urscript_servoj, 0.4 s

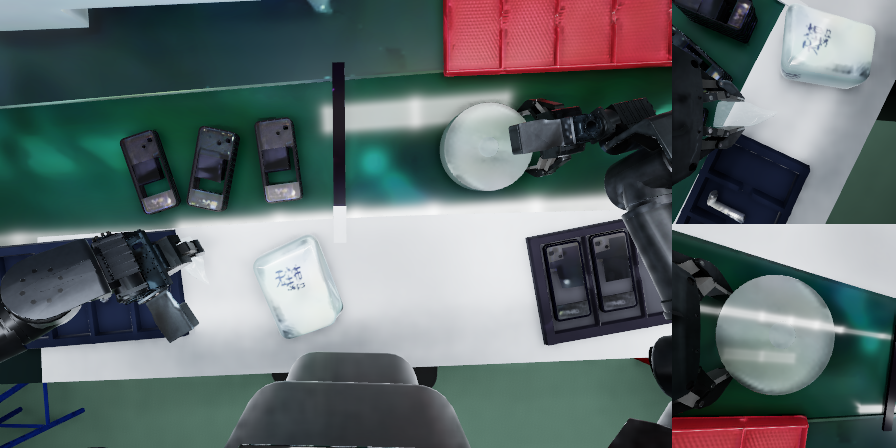R joints -8 -46 29 -79 26 -5 69, 362 -332 10, -5 28 -96, 98 18 0, 98. L joints -94 91 -152 -132 -44 -3 -51, 146 314 83, -8 -5 -100, -50 86 0, 40. Camera 276 -8 861, -9 5 -99, 0 -100 -5
servoj([-0.1469, -0.8063, 0.5033, -1.3831, 0.4504, -0.0840, 1.1969]) # right
rq_move(21) # right
servoj([-1.6354, 1.5816, -2.6459, -2.3073, -0.7765, -0.0484, -0.8932]) # left
rq_move(159) # left

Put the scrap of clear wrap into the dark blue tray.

rq_move(26) # right
servoj([-1.6458, 1.7796, -2.5544, -2.2057, -0.9064, -0.3848, -0.8653]) # left
rq_move(184) # left
